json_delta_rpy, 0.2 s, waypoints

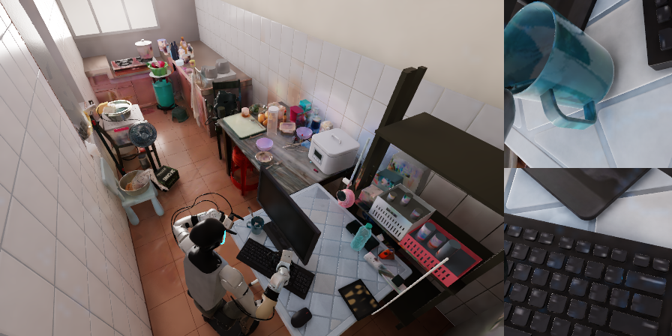R 285 -230 146, 72 37 -58, 38 -92 -13, 79. L 300 80 146, 41 -71 -57, -82 -3 -57, 81. Camera -290 -469 1364, 58 44 -68, 61 -79 0

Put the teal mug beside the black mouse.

{"right": {"position": {"x": 27.9, "y": 47.0, "z": -2.7}, "rotation": {"roll": 6.2, "pitch": 5.9, "yaw": 6.3}, "grip": 0.97}, "left": {"position": {"x": -20.5, "y": -26.3, "z": -6.3}, "rotation": {"roll": -11.0, "pitch": 9.6, "yaw": 11.1}, "grip": 1.00}}
